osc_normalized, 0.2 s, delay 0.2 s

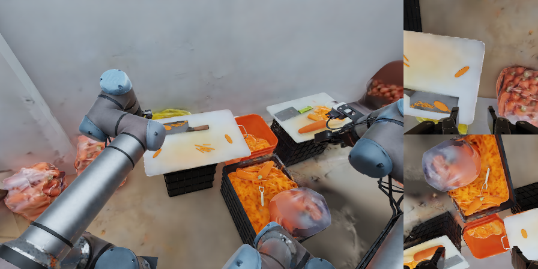R 374 -362 786, 47 3 -88, 1 100 4, 88. L 475 339 709, 36 6 -93, -40 91 -9, 42. Camera -112 73 1326, 67 1 -74, 5 -100 3

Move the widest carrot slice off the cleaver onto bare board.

[0.000, 0.000, 0.000, 0.000, 0.000, 0.000, -1.00, 0.250, -0.059, -0.226, -0.076, 0.075, 0.255, 0.05]
